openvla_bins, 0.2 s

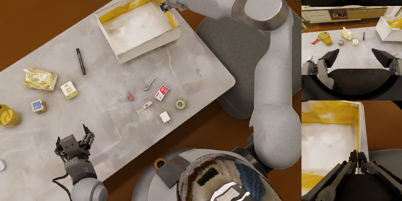R 71 -413 1312, -12 -9 99, 87 -48 6, 5. L -290 110 1062, -37 -58 72, 89 -45 9, 98. Camera 1300, 0 -25 -97

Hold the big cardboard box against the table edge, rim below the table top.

128 128 129 128 129 128 0 128 128 128 128 128 128 255
